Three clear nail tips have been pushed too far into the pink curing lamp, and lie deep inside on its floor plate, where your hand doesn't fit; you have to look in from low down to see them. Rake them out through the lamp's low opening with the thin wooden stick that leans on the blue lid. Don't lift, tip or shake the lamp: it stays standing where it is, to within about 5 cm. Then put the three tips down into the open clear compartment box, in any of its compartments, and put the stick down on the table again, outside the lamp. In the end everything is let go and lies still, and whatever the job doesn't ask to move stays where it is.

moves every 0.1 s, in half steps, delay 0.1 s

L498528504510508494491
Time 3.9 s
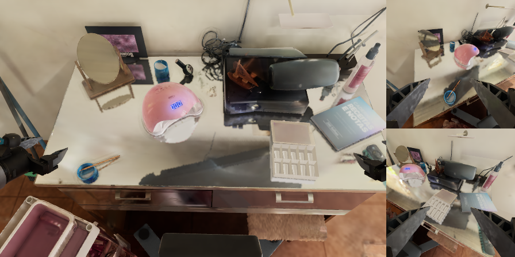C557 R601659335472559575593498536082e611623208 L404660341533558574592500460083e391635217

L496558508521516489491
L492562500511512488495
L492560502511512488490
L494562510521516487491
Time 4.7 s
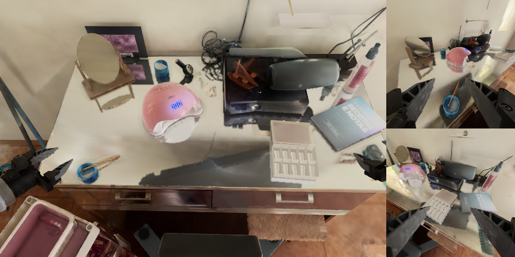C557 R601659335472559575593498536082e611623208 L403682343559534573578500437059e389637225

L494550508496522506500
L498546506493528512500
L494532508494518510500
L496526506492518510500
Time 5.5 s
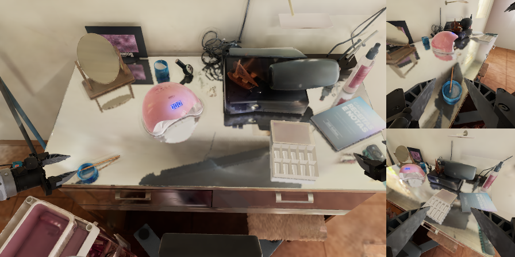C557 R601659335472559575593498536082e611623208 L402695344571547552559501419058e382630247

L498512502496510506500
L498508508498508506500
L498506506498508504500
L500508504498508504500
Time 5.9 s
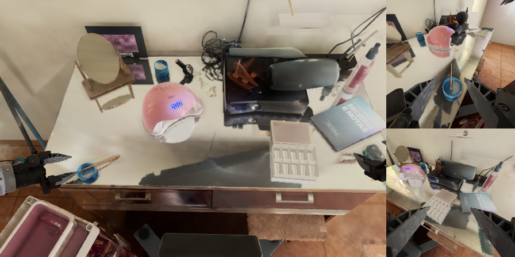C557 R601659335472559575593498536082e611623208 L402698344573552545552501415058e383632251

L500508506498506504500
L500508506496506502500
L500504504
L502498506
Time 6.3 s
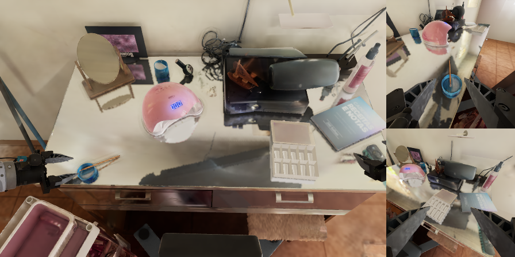C557 R601659335472559575593498536082e611623208 L402700345573555541548500413058e384636253

hold
hold
L510516504500498500478
L518532507500496500478
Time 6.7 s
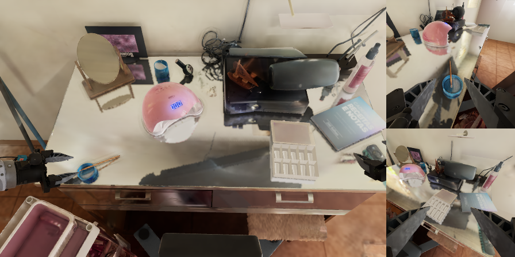C557 R601659335472559575593498536082e611623208 L402702345573555542550500413043e385637253

L524540503500496500472
L522538503500496500482
L516530501500500498489
L512522503
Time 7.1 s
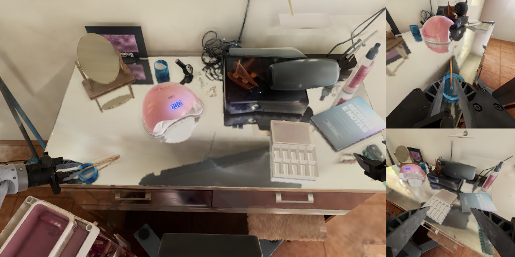C557 R601659335472559575593498536082e611623208 L406708346572555543551500414019e386641253

L506510504
L502502502
L500500500500500500481
L500500500500500500481
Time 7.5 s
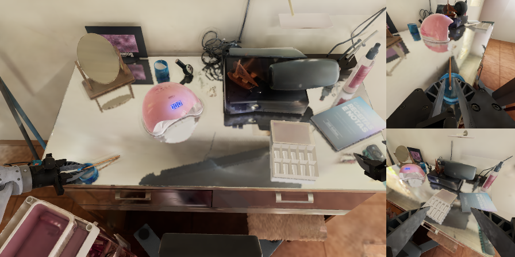C557 R601659335472559575593498536082e611623208 L406709346572554543551500414007e386642253

L500500500500500500494
hold
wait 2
L500470500
L500440500
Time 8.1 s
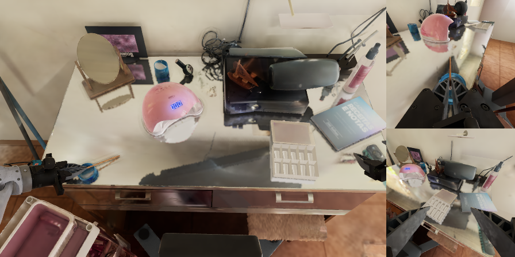C557 R601659335472559575593498536082e611623208 L407707346573554543551500414003e386641253

L496456500
L496488498
L500502498
hold
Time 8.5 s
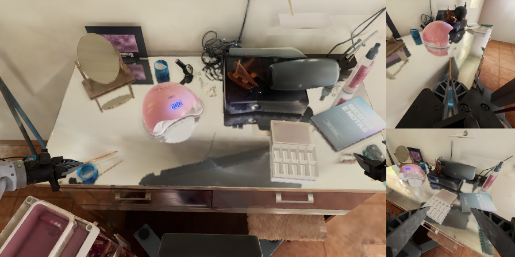C557 R601659335472559575593498536082e611623208 L406701347572554543551500414003e384634250

hold
L528500503500486500498
L558498509502472500498
L554506490498482500498
L559514487496482500498
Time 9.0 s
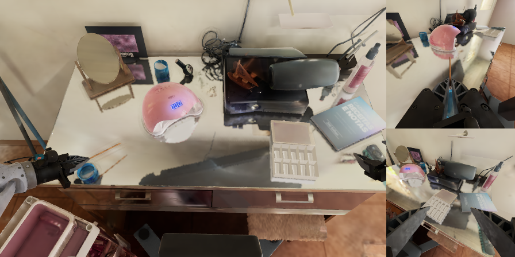C557 R601659335472559575593498536082e611623208 L414700349566553554562502422003e383630246

L564504501500472498498
L556500497502480498498
L556498501504478496498
L564496509504470496498
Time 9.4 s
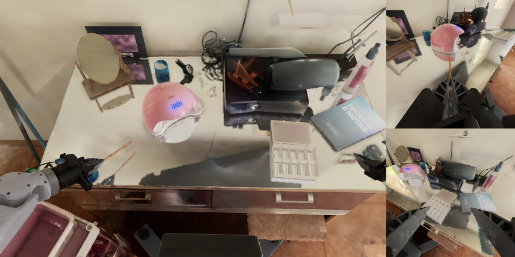C557 R601659335472559575593498536082e611623208 L424701351554552566576503435003e383632239

L556498501502480496498
L558500501502480496498
L564502507502472498498
L562498503502480496498
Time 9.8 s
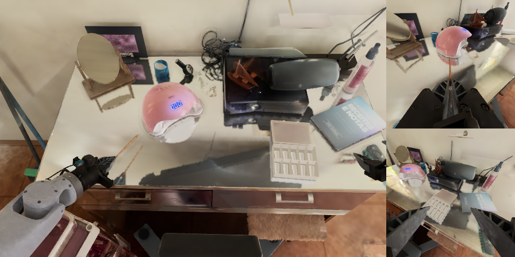C557 R601659335472559575593498536082e611623208 L437701352539550577588503453003e386638235

L560496505504480496498
L566500509504472496498
L564500505502480494498
L564498509504480494498
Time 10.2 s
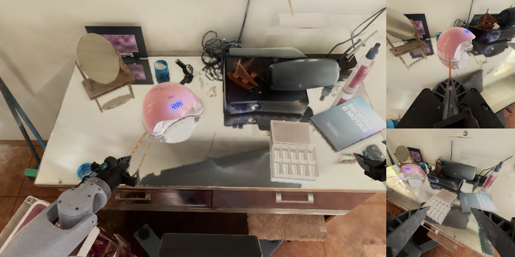C557 R601659335472559575593498536082e611623208 L446702353528548583594503467003e390648235

L565502513506472498498
L568502507504480494498
L568502509504480492498
L567506513504472496498
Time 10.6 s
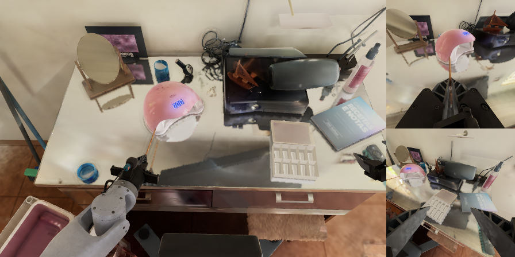C557 R601659335472559575593498536082e611623208 L456703355511545588599504485003e402663236

L568508507502478494498
L568508509502478494498
L562512509502476496498
L568510507502480494498
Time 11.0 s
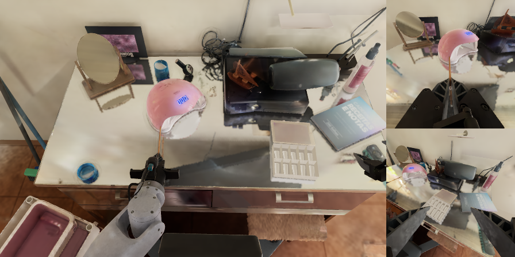C557 R601659335472559575593498536082e611623208 L468705357496543590600503503003e418677238

L540506506500488496498
L532504505500490496498
L528504505502488500498
L534506504502490498498
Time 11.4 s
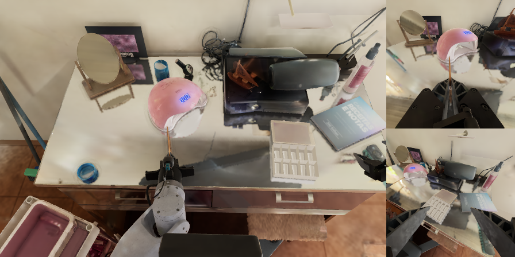C557 R601659335472559575593498536082e611623208 L475707357488542590599502513003e430683240

L526504503502492498498
L520504503500492498498
L518502503500494498498
L516500505
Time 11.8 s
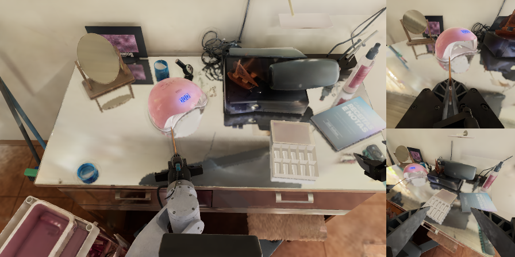C557 R601659335472559575593498536082e611623208 L479707358483542589598501518003e437685242

L514502505502496500498
L512502503502494500498
L514502501500494498498
L510500502
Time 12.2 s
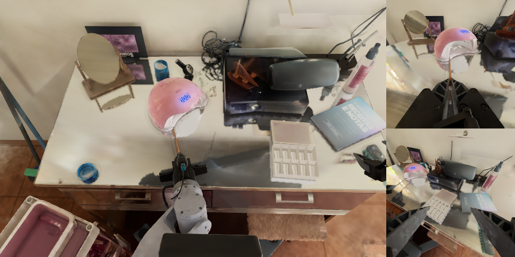C557 R601659335472559575593498536082e611623208 L481708358480542589598501522003e440686243

L506498502
hold
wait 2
L505500528502496500498
L509502556502490500498
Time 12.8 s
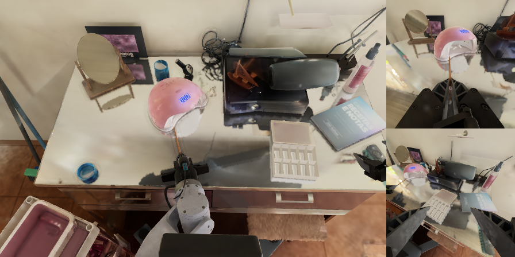C557 R601659335472559575593498536082e611623208 L482708360479542588597500523003e445686246

L501502572502480500498
L493500574502474500498
L494500554500482500498
L490500554500480498498
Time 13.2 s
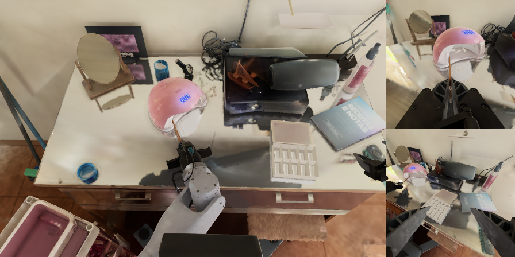C557 R601659335472559575593498536082e611623208 L482709373467541585593500536003e455686256

L481506563500472500498
L490502552500480500498
L492500550500480498498
L485504557500472500498
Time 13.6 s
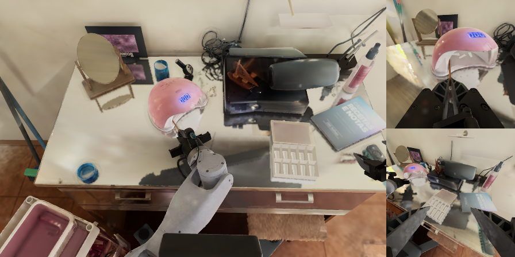C557 R601659335472559575593498536082e611623208 L479710383453541578586500551003e465682268

L489500556498476498498
L494498544496484496498
L491500528496492496498
L491498518
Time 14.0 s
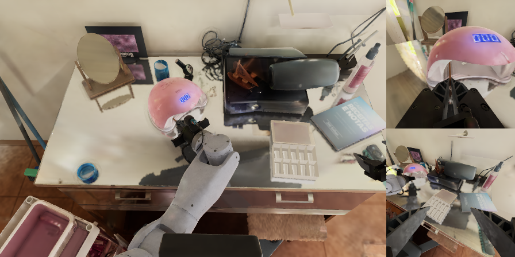C557 R601659335472559575593498536082e611623208 L477710392444543571579500562003e471677278

L495500512496508498498
L502502510496516498498
L501504512498518500498
L507506514500522502498
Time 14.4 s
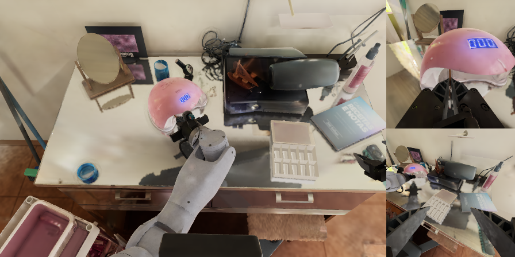C557 R601659335472559575593498536082e611623208 L478710396454545577585500552003e468678278

L507504514500524502498e458510498
L504504510498522500498e454510498
L499502514500522502498
L501502514500524502498
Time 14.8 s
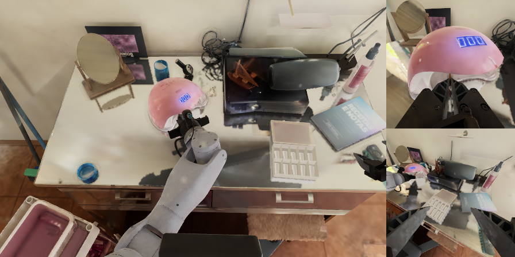C557 R601659335472559575593498536082e611623208 L480710399466545583592499539003e462680278

L501504514500522502498
L503504516500518500498
L513504521498510500498
L521500525
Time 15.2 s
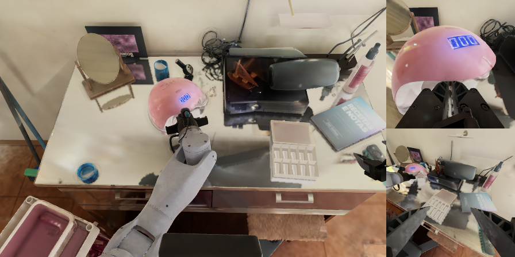C557 R601659335472559575593498536082e611623208 L482710402476545586596500527003e458680279

L529500523
L527500517
L520500509500504500498
L514500503500508500498
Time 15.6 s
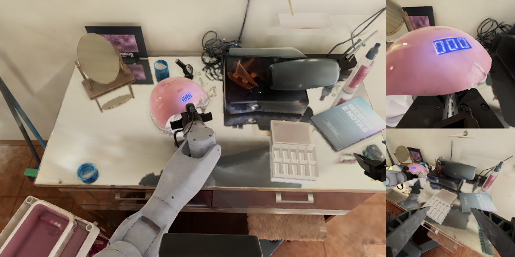C557 R601659335472559575593498536082e611623208 L486710406477545586597500526003e458678282

L498502492500522500498
L483504481500532500498
L473508467500534502498
L484506459500534502498
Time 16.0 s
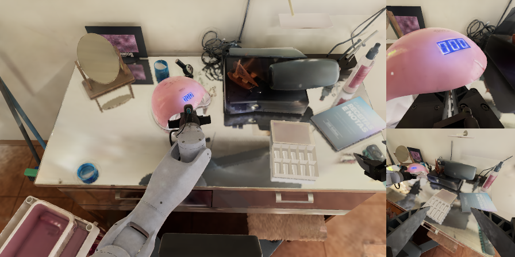C557 R601659335472559575593498536082e611623208 L486710403496545589600499505003e449680278

L488506459498534502498
L488506461498534504498
L490504463500532504498
L494506466500530502498e441492475
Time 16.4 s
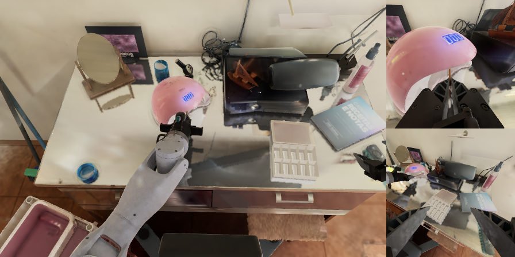C557 R601659335472559575593498536082e611623208 L486710395518545588598500480003e435680272

L508506464498518502498e475500475
L516506463
L532502459
L534504459
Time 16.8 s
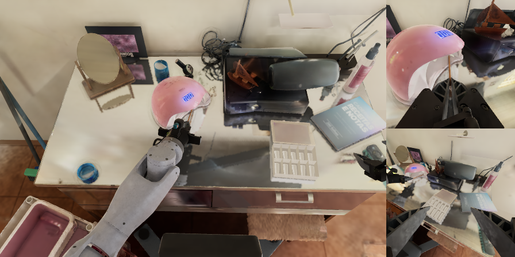C557 R601659335472559575593498536082e611623208 L489710388524545586596501473003e430680268

L523504473
L507496476502498498498
L497486474504496498498
L487482467504496498498
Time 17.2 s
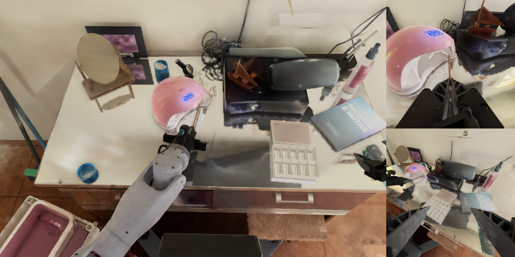C557 R601659335472559575593498536082e611623208 L492708382523544587597500474003e430682262

L475478467504494500498
L481488479
L494498492
L496502498
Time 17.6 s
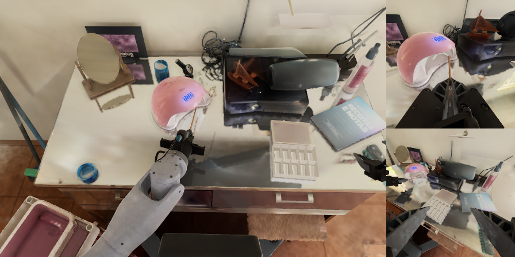C557 R601659335472559575593498536082e611623208 L490706379522542588597500476003e429682259

L496502498
L496504498
L496504500
L496502500
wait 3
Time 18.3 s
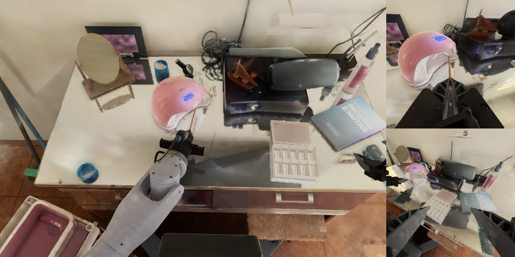C557 R601659335472559575593498536082e611623208 L489706378521542588597500476003e431683258

hold
L496498494496484500498
L494498490494468500498
L505498486496466496498
L501504488498466496498
L494510496500464498498
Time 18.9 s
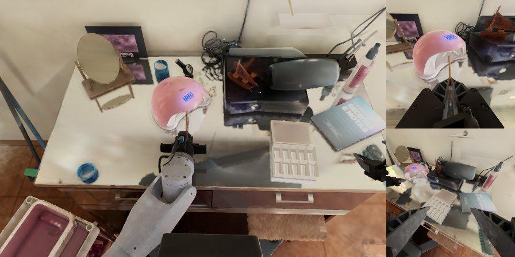C557 R601659335472559575593498536082e611623208 L485706377498545589600501502003e441685257

L496510504500464498498
L493508516500464496498
L491502530502464496498
L488500540502464498498
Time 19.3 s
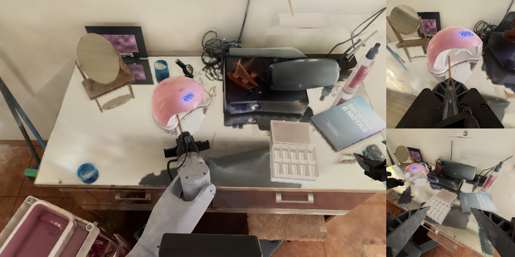C557 R601659335472559575593498536082e611623208 L481708379474544586596501529003e454686259

L490500544500466498498
L494498534500478498498
L495496524500488498498
L484496503500494498498
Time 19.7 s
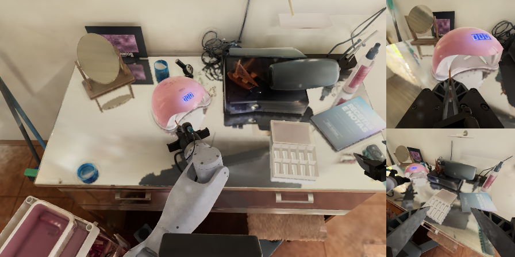C557 R601659335472559575593498536082e611623208 L479709385459545580589501545003e463684265

L478494489
L473498481
L469502479
L471502481
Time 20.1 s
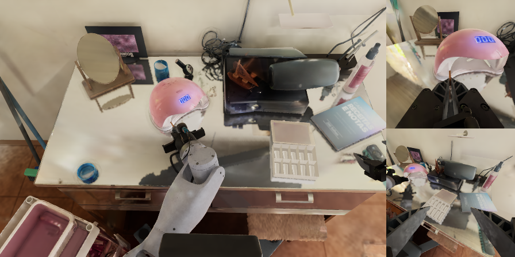C557 R601659335472559575593498536082e611623208 L474708383459545580589500546003e461684263

L473502481
L475502483
L477500485
L481500487
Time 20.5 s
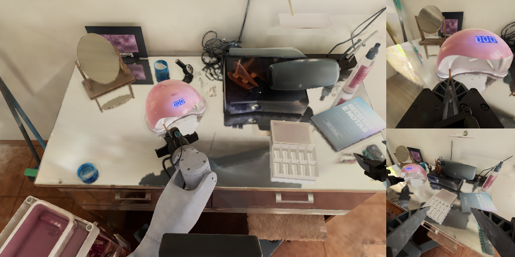C557 R601659335472559575593498536082e611623208 L469708379459545580589500546003e457686259

L482500489
L494500500500506500498
L502500508500510500498
L504498508500508500498
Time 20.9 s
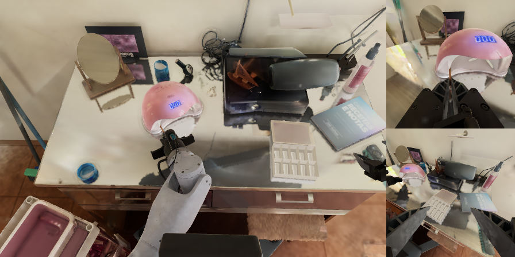C557 R601659335472559575593498536082e611623208 L467708379462545581591500543003e454686257

L506496502502516500498
L508496496502524500498
L504500490500524502498e461502476
L508500492500528500498
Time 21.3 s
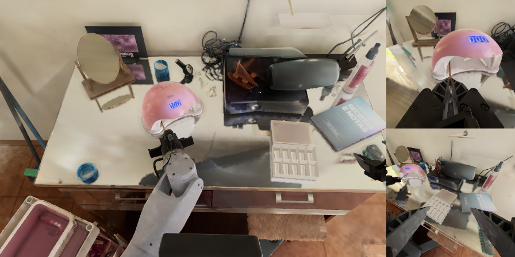C557 R601659335472559575593498536082e611623208 L469708379474544586596500529003e447686255

L508500494500534500498
L498498496500520502498
L494498498
hold
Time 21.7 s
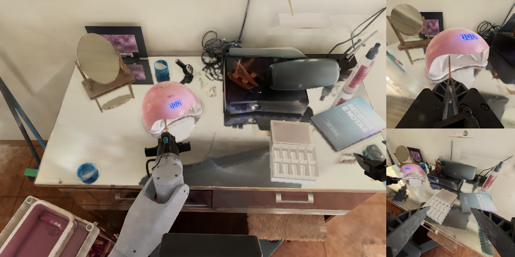C557 R601659335472559575593498536082e611623208 L470708378487544589599500515003e440685253

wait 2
L503508526500506500498
L504516552498510500498
L497512556500510500498
L498506546502508500498
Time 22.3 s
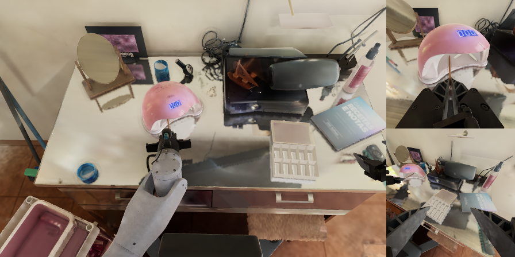C557 R601659335472559575593498536082e611623208 L471711385492545589600500509003e439685258

L511504531
L527502519
L546498510500494498498
L554496506500488498498
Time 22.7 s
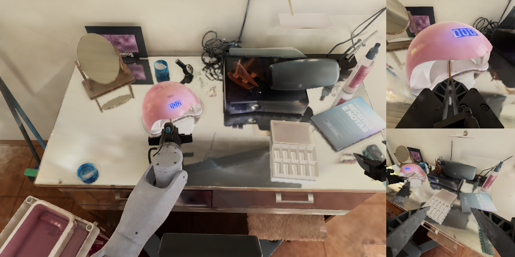C557 R601659335472559575593498536082e611623208 L474712389491545589600501510003e442684263

L539494518498494498498
L519492531494502498498
L498490536496506500498
L496488534498508498498
